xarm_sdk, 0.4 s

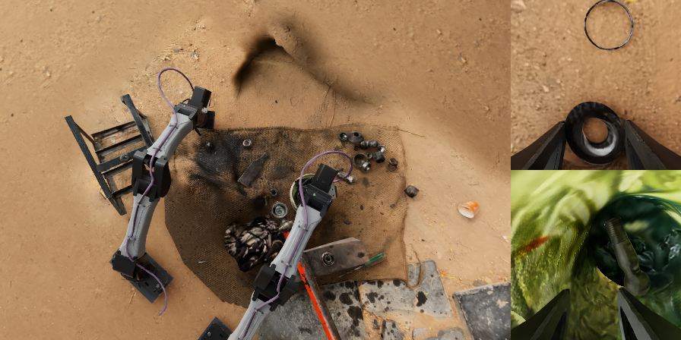R 554 -68 97, 23 19 -95, -64 -71 -30, 39. L 553 416 10, 27 20 -94, 57 -82 -1, 49. Camera 301 -58 1100, 20 16 -97, 63 -77 0
right.set_servo_cartesian([554.4, -67.9, 96.7, -162.8, -2.1, -42.6])
right.set_gripper_position(367)
left.set_servo_cartesian([552.5, 416.1, 10.3, -179.5, -19.5, 34.8])
left.set_gripper_position(461)

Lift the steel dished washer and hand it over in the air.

right.set_servo_cartesian([554.0, -67.9, 98.4, -162.8, -2.1, -42.6])
right.set_gripper_position(357)
left.set_servo_cartesian([551.2, 415.0, 8.3, -179.5, -19.5, 34.8])
left.set_gripper_position(416)
